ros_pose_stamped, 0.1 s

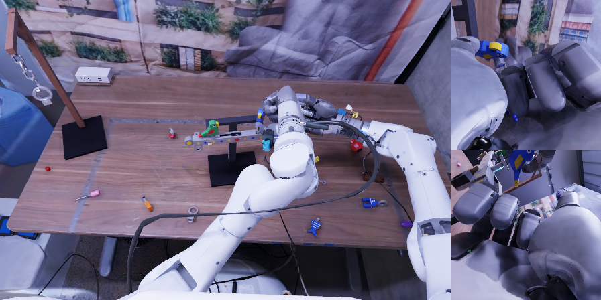R 612 -133 311, -16 85 50, -41 -52 75, 38, tips -52 -140 241, -48 -186 240, -19 -135 143, 4 -133 146, 21 -137 140. L 547 -51 305, 46 74 -49, 88 -31 35, 23, tips -79 150 215, -80 185 217, -35 141 113, -14 141 110, 7 145 107. Camera 30 10 881, 58 4 -81, 6 -100 0
right_pose: {position: {x: 0.6124, y: -0.1332, z: 0.3112}, orientation: {x: -0.171, y: 0.469, z: 0.854, w: 0.144}}
right_gripper: {position: 0.0385}
right_thumb: {thumb_x: -0.0520, thumb_y: -0.1402, thumb_z: 0.2406}
right_index: {index_x: -0.0480, index_y: -0.1864, index_z: 0.2401}
right_middle: {middle_x: -0.0188, middle_y: -0.1352, middle_z: 0.1434}
right_ring: {ring_x: 0.0043, ring_y: -0.1326, ring_z: 0.1462}
right_little: {little_x: 0.0212, little_y: -0.1368, little_z: 0.1397}
left_pose: {position: {x: 0.5474, y: -0.0514, z: 0.3051}, orientation: {x: -0.649, y: -0.567, z: -0.483, w: 0.151}}
left_gripper: {position: 0.0231}
left_thumb: {thumb_x: -0.0786, thumb_y: 0.1503, thumb_z: 0.2151}
left_index: {index_x: -0.0802, index_y: 0.1848, index_z: 0.2167}
left_middle: {middle_x: -0.0350, middle_y: 0.1415, middle_z: 0.1134}
left_ring: {ring_x: -0.0136, ring_y: 0.1413, ring_z: 0.1095}
left_little: {little_x: 0.0071, little_y: 0.1451, little_z: 0.1072}

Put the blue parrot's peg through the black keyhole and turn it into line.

right_pose: {position: {x: 0.6122, y: -0.1331, z: 0.3111}, orientation: {x: -0.171, y: 0.469, z: 0.855, w: 0.144}}
right_gripper: {position: 0.0402}
right_thumb: {thumb_x: -0.0519, thumb_y: -0.1405, thumb_z: 0.2406}
right_index: {index_x: -0.0477, index_y: -0.1855, index_z: 0.2400}
left_pose: {position: {x: 0.5467, y: -0.0514, z: 0.2959}, orientation: {x: -0.649, y: -0.567, z: -0.484, w: 0.151}}
left_gripper: {position: 0.0000}
left_thumb: {thumb_x: -0.0789, thumb_y: 0.1498, thumb_z: 0.2153}
left_index: {index_x: -0.0804, index_y: 0.1851, index_z: 0.2168}
left_little: {little_x: 0.0071, little_y: 0.1452, little_z: 0.1071}
